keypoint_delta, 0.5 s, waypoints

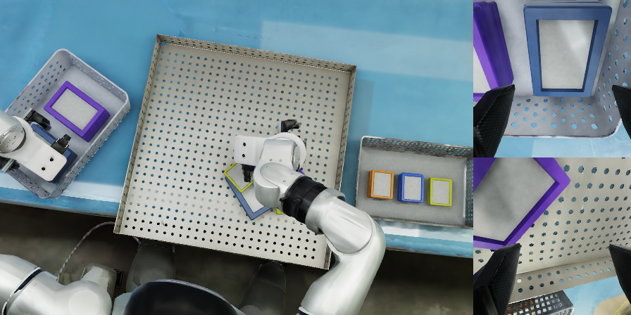R 103 902 196, 22 93 30, 3 -32 95, 72. L -371 885 192, -11 99 9, -60 0 -80, 78. Camera 966, 0 98 19, 100 0 0

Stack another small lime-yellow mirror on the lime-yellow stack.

R409507465580472500478514492 L500500500500500500500500500
